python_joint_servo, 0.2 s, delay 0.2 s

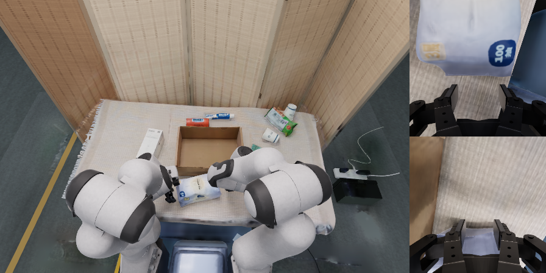R joints 24 -4 -2 -166 28 163 22, 329 -126 76, 0 15 -99, -95 -30 -5, 36. L joints 14 -15 -40 -173 -61 151 58, 256 141 72, -6 -27 -96, -94 -31 15, 51. Camera -199 -33 1255, 57 2 -82, 6 -100 1
right.servo_j([0.411, -0.075, -0.042, -2.895, 0.481, 2.846, 0.389])
right.gripper.move(0.036)
left.servo_j([0.246, -0.268, -0.691, -3.026, -1.067, 2.633, 1.015])
left.gripper.move(0.051)

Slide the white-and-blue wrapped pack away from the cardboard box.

right.servo_j([0.426, -0.054, -0.053, -2.888, 0.502, 2.859, 0.365])
right.gripper.move(0.035)
left.servo_j([0.254, -0.255, -0.702, -3.024, -1.086, 2.648, 1.037])
